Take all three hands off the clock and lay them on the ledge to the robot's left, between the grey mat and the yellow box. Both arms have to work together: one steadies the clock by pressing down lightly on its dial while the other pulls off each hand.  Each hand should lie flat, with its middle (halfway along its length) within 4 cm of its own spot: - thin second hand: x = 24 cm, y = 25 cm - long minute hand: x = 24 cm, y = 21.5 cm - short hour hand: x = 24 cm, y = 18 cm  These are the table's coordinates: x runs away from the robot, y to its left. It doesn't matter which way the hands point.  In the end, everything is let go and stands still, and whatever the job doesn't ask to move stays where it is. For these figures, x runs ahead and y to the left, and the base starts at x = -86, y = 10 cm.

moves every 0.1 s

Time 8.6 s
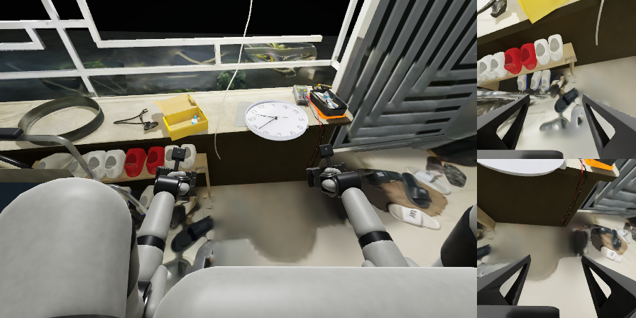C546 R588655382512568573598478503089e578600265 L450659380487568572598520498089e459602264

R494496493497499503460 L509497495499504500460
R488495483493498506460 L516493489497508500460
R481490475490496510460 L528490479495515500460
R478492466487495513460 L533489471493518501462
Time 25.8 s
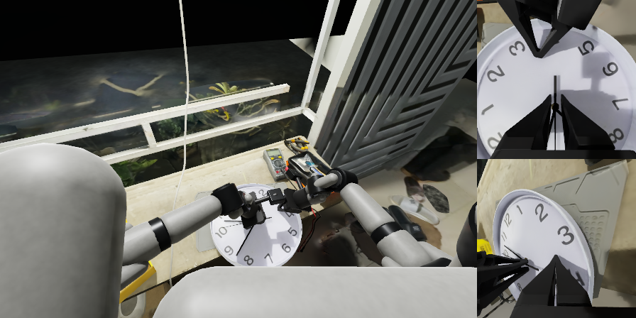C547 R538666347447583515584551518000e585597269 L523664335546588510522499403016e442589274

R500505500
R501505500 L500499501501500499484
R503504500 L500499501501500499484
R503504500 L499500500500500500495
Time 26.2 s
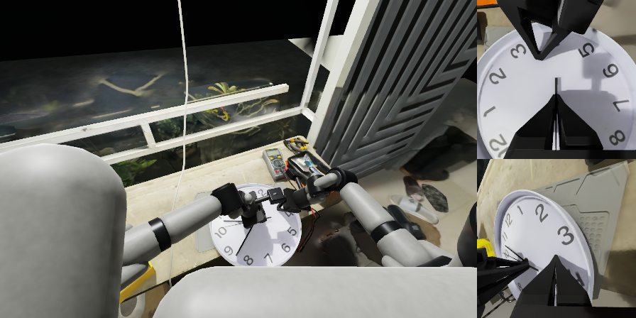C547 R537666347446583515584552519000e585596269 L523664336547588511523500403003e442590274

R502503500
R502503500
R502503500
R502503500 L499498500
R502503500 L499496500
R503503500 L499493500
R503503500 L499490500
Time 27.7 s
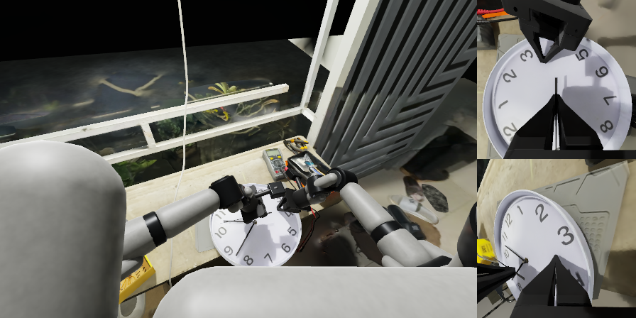C547 R537666347446583515584552519000e585596269 L522657336546588511523500403003e440587275

R503503500 L501498499
R503503500 L500498500
R503503500
R503503500
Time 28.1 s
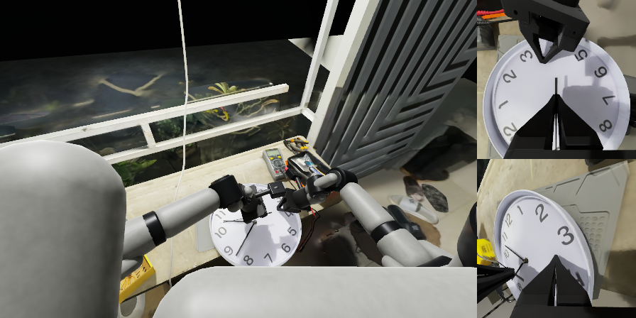C547 R537666347446583515584552519000e585596270 L522656336547588511523500403003e439587275

R503503501
R503503501
R503503500
R503503500
R503503500
R504503500 L491495497500497500497
R504503500 L481490495500495500497
R503503500 L464485494501491500497
R503503500 L451484492501488501497
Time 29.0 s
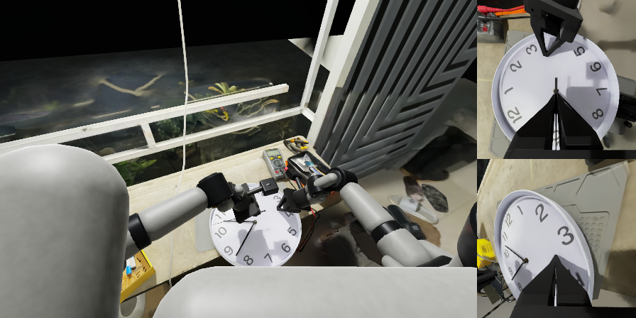C547 R537666347446582515584552519000e585596270 L514650334547587515530500405003e432584270

R503503500 L442482488500487502497
R503503500 L438482485499487501497
R503502500 L436481485499487501497
R503503500 L435483484498488501497
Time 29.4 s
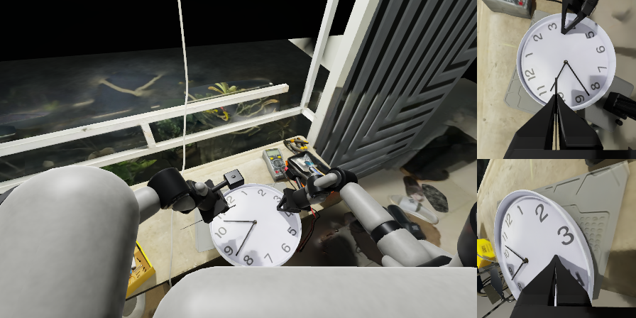C547 R537666347446583515584552519000e585596270 L490640330544587522547499412003e418573258

R503502501 L437484483497488501497e463440479
R502503500 L436485485498489501497e466415491
R503503500 L433483488498489502497
R503503500 L430482492499488503497
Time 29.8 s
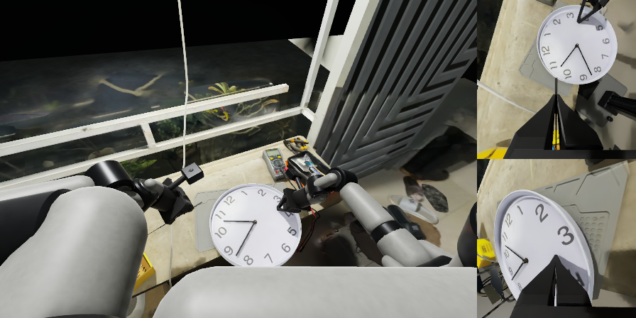C547 R537666347446583515584552519000e585596270 L468632326543586527560494420003e407544254

R503503500 L428487495498485502497
R503503500 L422488504498482503497
R503503500 L439497529500477502497
R503503500 L457510544500474500497
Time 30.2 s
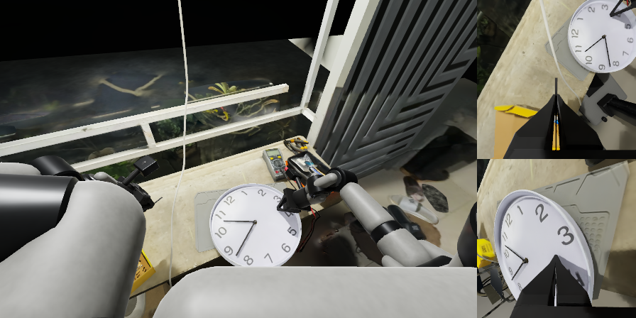C547 R537666347446583515584552519000e585596270 L442629330533588534580493440003e409526256

R503503500 L484528553500475497497
R503503500 L499538548499479496497
R503503500 L509530531500487495497
R503503500 L507534534500488496497e521570512
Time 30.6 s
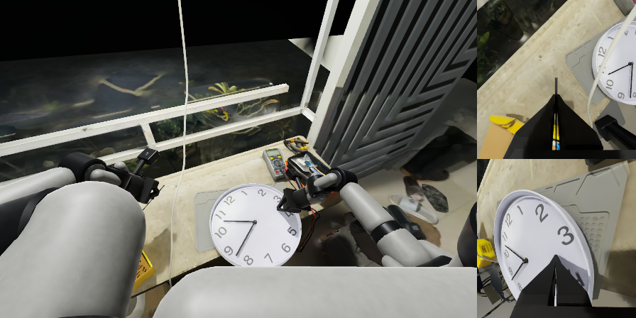C547 R537666347446583515584552519000e585596270 L440641345528588539591489460003e409558256

R503503500 L499539546501488499497e531561526
R503503500 L500540552502491499497
R503503500 L504540546502496498497
R503503500 L501535534
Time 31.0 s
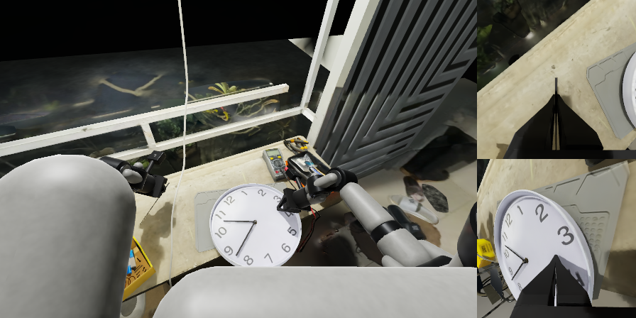C547 R537666347446583515584552519000e585596270 L438659361523588541595489469003e421576266

R503503500 L502529527
R503503500 L502520518
R503503500 L502516511
R503503500 L502516505
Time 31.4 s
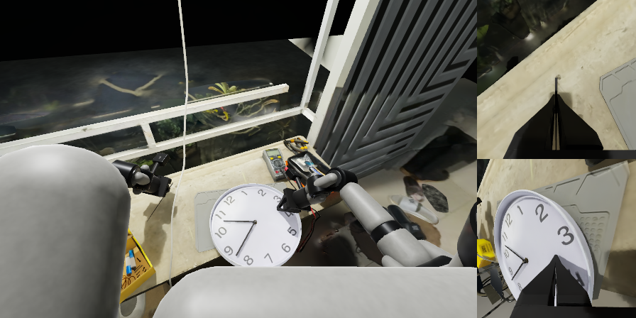C547 R537666347446583515584552519000e585596270 L438667367524588542595489469003e428580273

R503503500 L501517502
R503502501 L501511501500500500514
R503502500 L501504501501500500514
R503503500 L500500502501500500512
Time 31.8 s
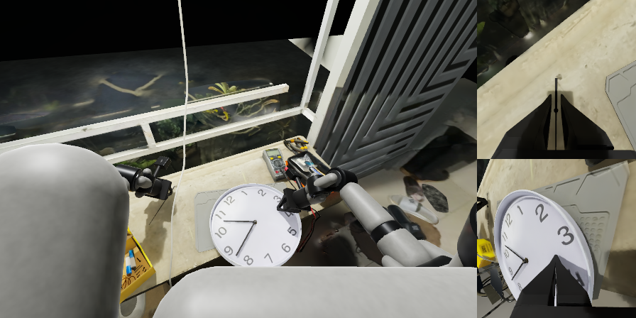C547 R537666347446583515584552519000e585596270 L439670367524588542595488469015e430582274

R503503500 L499500502
R502503500
R502503500
R503503500
R503503500
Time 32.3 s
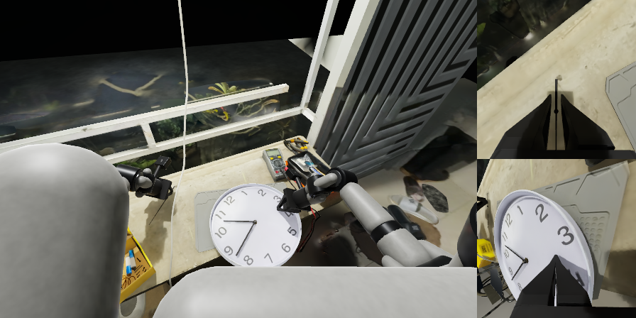C547 R537666347446583515584552519000e585596270 L439671367524587542594489469016e430581274

R503503500
R503503500
R503503500
R503503500
R503503500
R503503500
R503503500
R503503500
R503503500
R504503500
R503503500
R503503500
R503503500 L500489499
R503503500 L500478498
R503503500 L497464486
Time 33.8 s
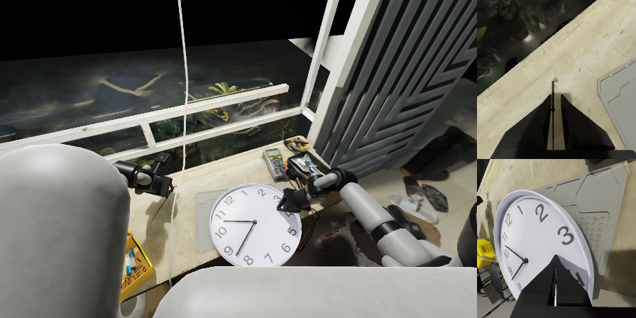C547 R537666347446583515584552519000e585596270 L440664367526587543594488468016e427579272

R503503500 L492457475
R503503500 L490454462498501503500
R503503500 L492453455497502504500
R504503500 L500453453495505505500
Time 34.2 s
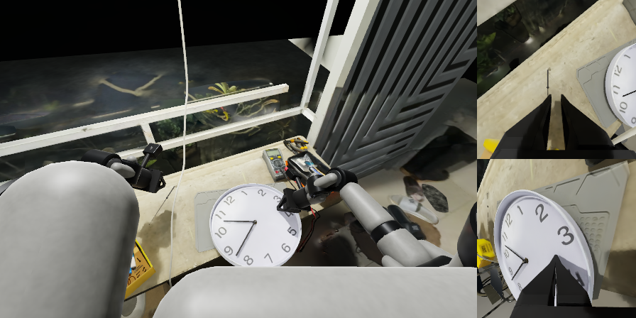C547 R537666347446583515584552519000e585596270 L440644355526587543594489467016e414567261

R503503500 L504455452493508506500
R503503500 L515458452491511507500
R503503500 L520460453491513509500e488444495
R503503500 L537479460492513508500e497485500
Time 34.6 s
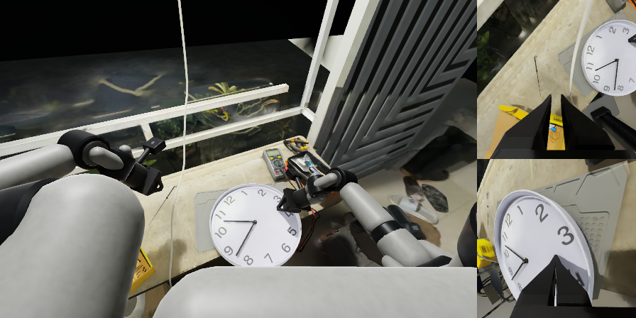C547 R537666347446583515584552519000e585596270 L446628341525591533590491456016e407549256

R503503500 L549498467494513508500
R503503500 L564519476496512504500
R503503500 L565522491500510501500
R503503500 L563526500502507501500
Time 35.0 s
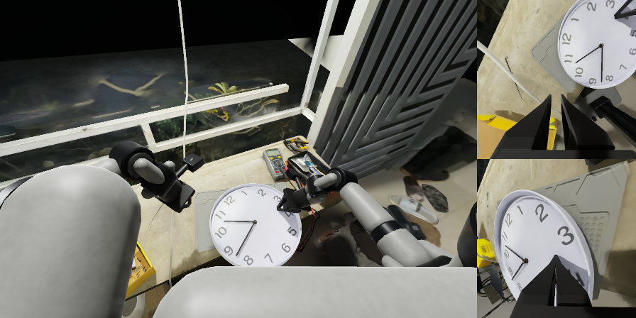C547 R537666347446583515584552519000e585596270 L469634331521595524582497442016e415569259

R503503500 L559530500502505501500
R504503500 L559529501502503501500
R503503500 L559528502
R503503500 L565529497499497498500
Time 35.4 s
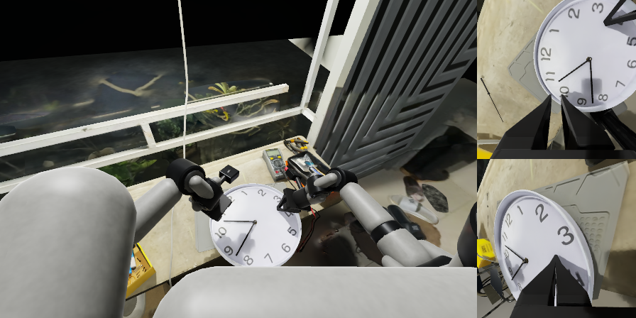C547 R537666347446583515584552519000e585596270 L491646333519595526580501440016e435592262

R503503500 L566527495499495498500
R503503500 L558520498499492499500
R503503500 L553516496498492498500
R503503500 L536514497499494499500
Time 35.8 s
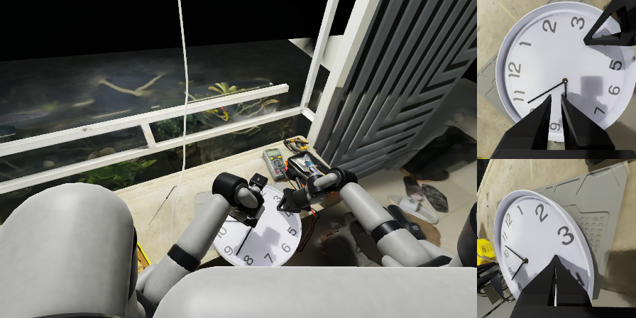C547 R537666347446583515584552519000e585596270 L512654333517595528585500448016e460607258

R503503500 L524515496499496499500
R503503500 L509517498
R503503500 L503518498e509503493
R503503500 L500511498e506502494
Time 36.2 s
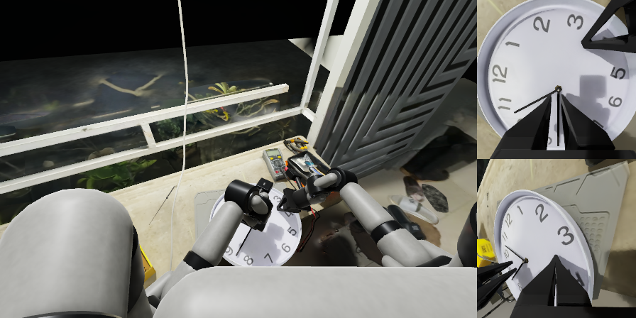C547 R537666347446583515584552519000e585596270 L515661333515595529587501451016e467608257

R504503500 L503505495
R503503500 L503501496
R503503500 L502500497
R503503500 L502500497
R503503500 L502500497
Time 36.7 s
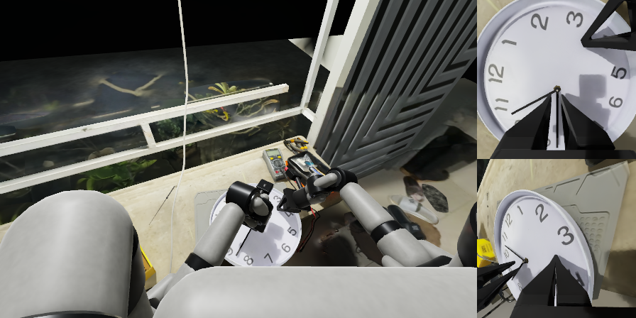C547 R537666347446583515584552519000e585596270 L516661333516595528587500451016e467609256

R504503500 L501500497
R503503500 L500500497
R503503500
R503503500
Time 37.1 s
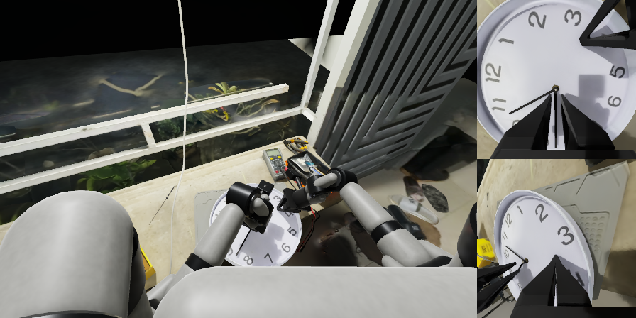C547 R537666347446583515584552519000e585596270 L516661332516595527587499450016e467609256

R503503500
R503503500
R503503500
R503503500 L498503498
R503503500 L496507497
R503503500 L497510497
R504503500 L499509499e507502493
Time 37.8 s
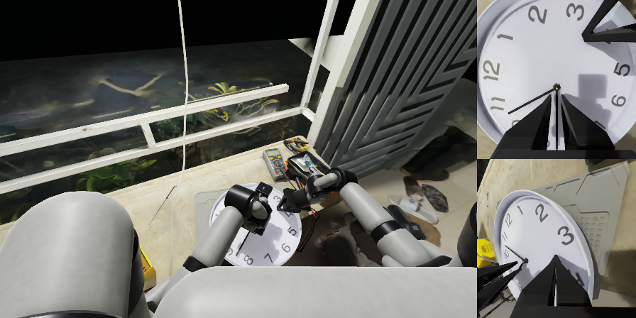C547 R537666347446583515584552519000e585596270 L515664332516595528587500450016e467609255

R504503500 L500507500e509503493
R503503500 L501504499
R503503500 L502500501
R503503500 L500499502
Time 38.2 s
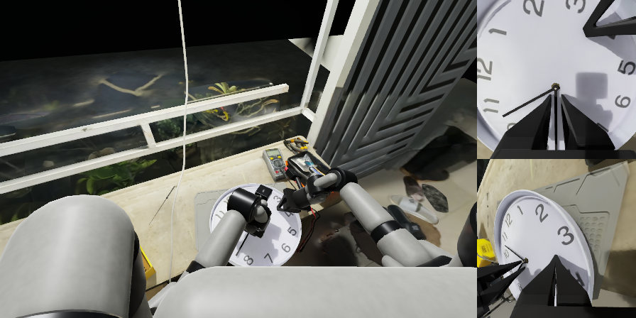C547 R537666347446583515584552519000e585596270 L515665331516595527587499450016e468610253

R503503500 L500499502501499500484
R503503500 L500499502501499500484
R503503500 L500499502500499500495
R503503500
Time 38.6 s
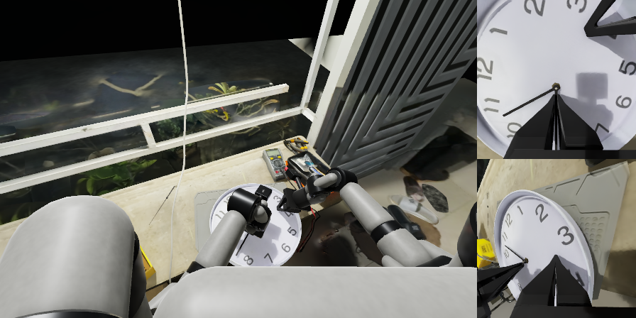C547 R537666347446583515584552519000e585596270 L515666331516595527587500451003e469610253

R503503500 L501499501
R503503500 L501499501
R503503500 L501497501
R503503500 L501495501
R503503500 L501492501
R504503500 L500489501
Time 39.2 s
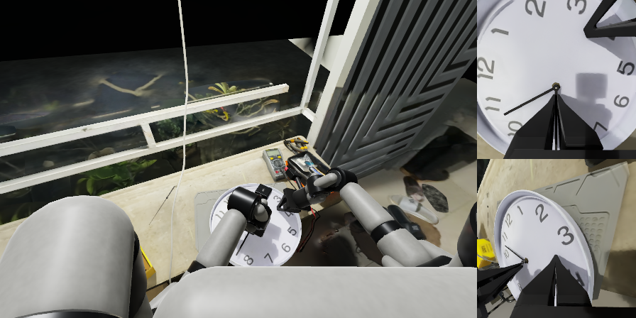C547 R537666347446583515584552519000e585596270 L515664331516595527587499451003e469610253

R504503500 L500485501
R503503500 L499485499
R503503500 L500485500
R503503500 L499487501
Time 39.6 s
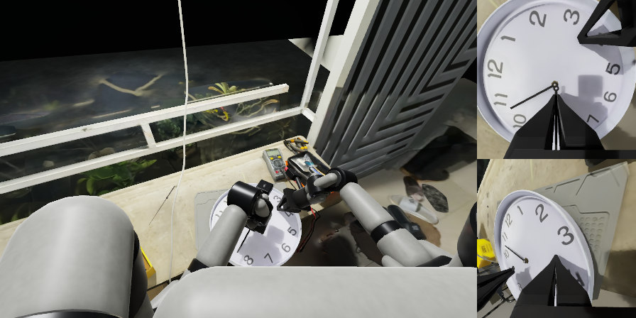C547 R537666347446583515584552519000e585596270 L516659331517595527587498451003e470610253

R503503500 L498492501
R503503500 L498496501
R503503500 L498499500
R503503500 L498499500
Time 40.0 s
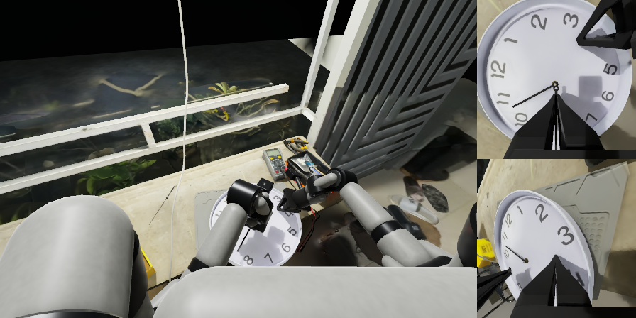C547 R537666347446583515584552519000e585596270 L516658331517595527587498451003e470610253

R503503500 L498499500
R504503500
R503503500
R503503500
R504503500
R503503500
R503503500
R503503500
R504503500
R504503500 L488496501500506500497
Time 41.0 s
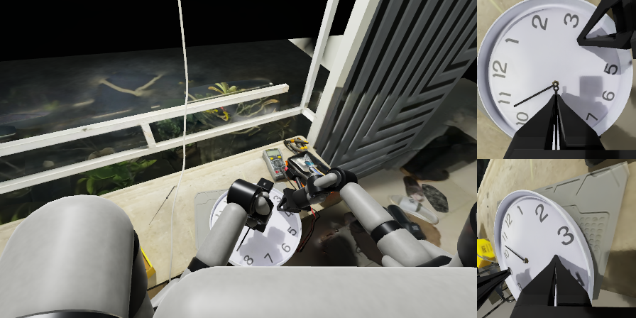C547 R537666347446583515584552519000e585596270 L515657331517595527586499450003e467608254

R503503500 L478493501500511500497
R503503500 L458488503501519501497
R503503500 L446485504501524501497
R504503500 L433479504501520502497
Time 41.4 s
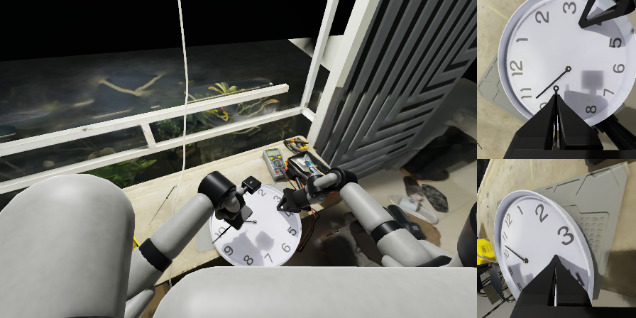C547 R537666347446583515584552519000e585596270 L500652331524595522570498429003e442598260

R504503500 L430475501501514502497
R503503500 L433472495500505501497
R503503500 L434472490499498501497e451452480
R503503500 L440471485498492499497e461461473
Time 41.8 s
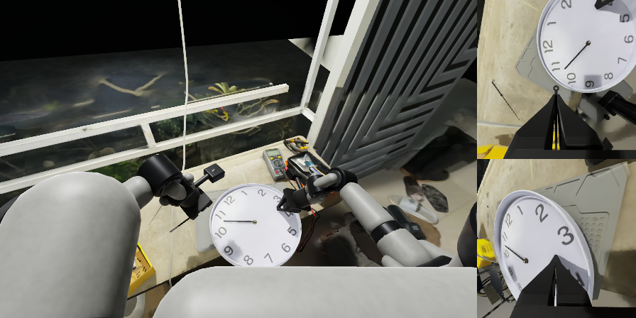C547 R537666347446583515584552519000e585596270 L474639331526594522568499426003e419579256

R503503500 L439473482497489500497
R504503500 L438477488497485500497
R504503500 L441485488495483499497
R503503500 L448501507495482497497e494489494
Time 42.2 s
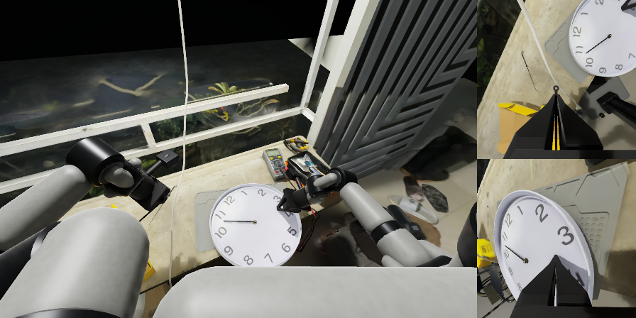C547 R537666347446583515584552519000e585596270 L450628330521594526582497443003e412572247

R503503500 L452514527496481497497e496487516
R503503500 L462522549499482499497
R503503500 L474522563502485499497
R503503500 L493531564503489498497
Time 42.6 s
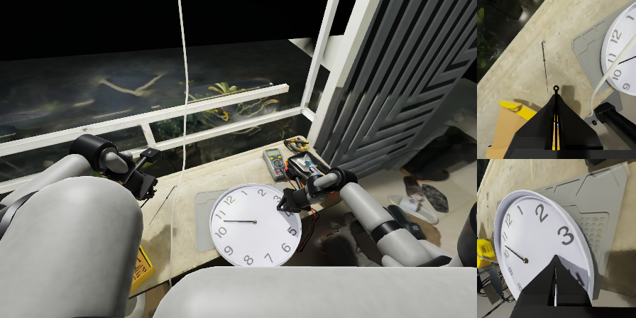C547 R537666347446583515584552519000e585596270 L436641344516596524593493463003e415572258

R503503500 L502533563503491498497
R503503500 L519539553503495497497
R504503500 L529543543502498497497
R503503500 L530539531
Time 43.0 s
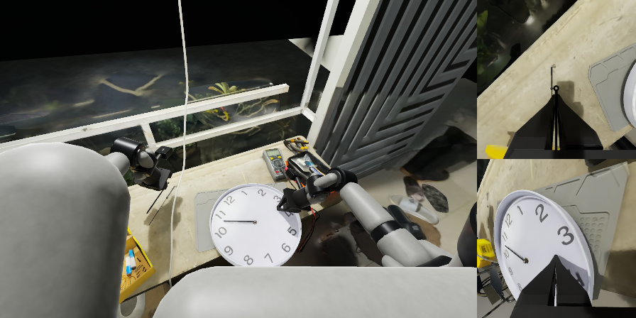C547 R537666347446583515584552519000e585596270 L441658362515595527595494469003e428579274

R503503500 L526532524
R503503500 L517522517
R504503500 L510518509
R503503500 L506517504
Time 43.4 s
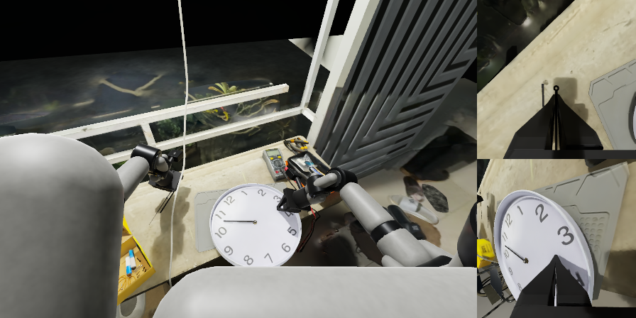C547 R537666347446583515584552519000e585596270 L446667368516595528595493469003e436581281

R503503500 L504518501
R504503500 L504511500500500499514
R503503500 L504504501500501499514
R503503500 L502501501500501499512
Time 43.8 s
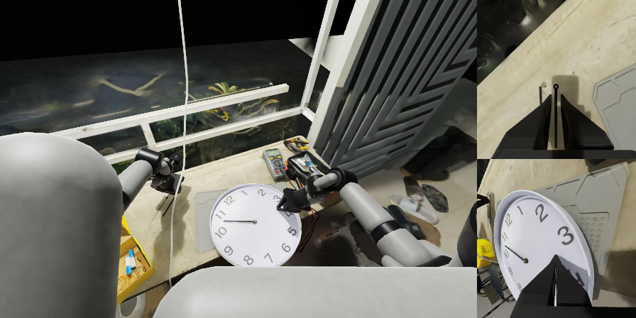C547 R537666347446583515584552519000e585596270 L446670368516595527595493469015e438582282

R504503500 L502501500
R504503500 L502501500
R503503500 L502502500
R503503500 L501502500
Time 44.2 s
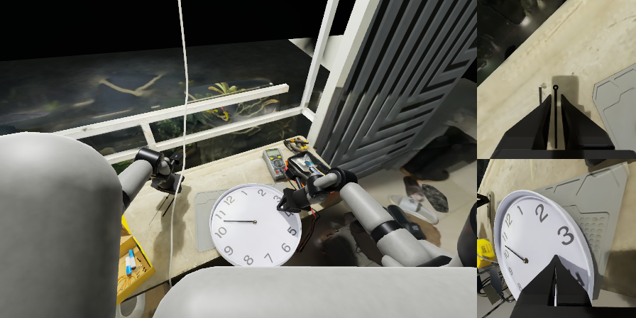C547 R537666347446583515584552519000e585596270 L446670368516595527595493469016e438582282

R504503500
R503503500
R503503500
R504503500
R504503500
R503503499
R503503500
R503503500
R503503500
R504503500
R504503500
R503503500
R503503500
R504503500 L499488499
R503503500 L498476497
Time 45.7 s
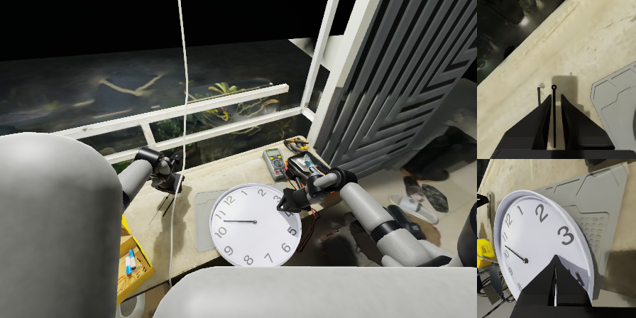C547 R537666347446583515584552519000e585596270 L447668368518595527594492468016e437581281

R503503500 L486464486
R504503500 L472460475
R504503500 L463459459500499503500
R503503500 L466459451500501502500
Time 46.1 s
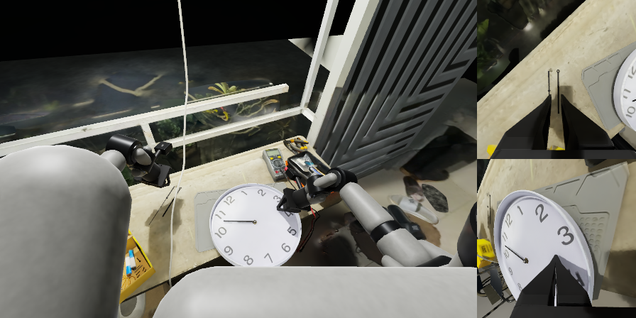C547 R537666347446583515584552519000e585596270 L440649360519593531594491468016e423577269

R503503500 L479463442501505501500
R503503500 L487467436503507502500
R504503500 L502474431504510501500
R504503500 L513483427503513500500
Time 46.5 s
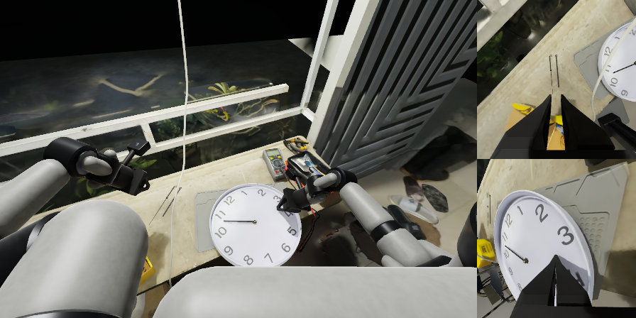C547 R537666347446583515584552519000e585596270 L434630343521590539591496460016e411569247

R504503499 L540499432502522499500e503508436
R503503500 L564508435501531498500e507508447
R503503500 L575524456499533499500
R503503500 L571530480499530500500
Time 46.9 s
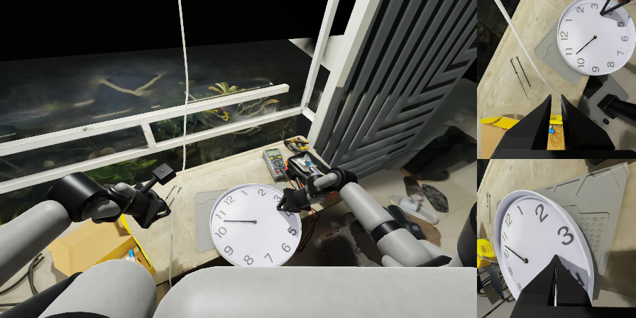C547 R537666347446583515584552519000e585596270 L458635324538587530570494429016e411569234

R503503500 L563524502502529502500
R503503499 L560518513504530504500
R504503499 L570519519505531502500e525538542
R504503499 L591521522505536500500e537548548
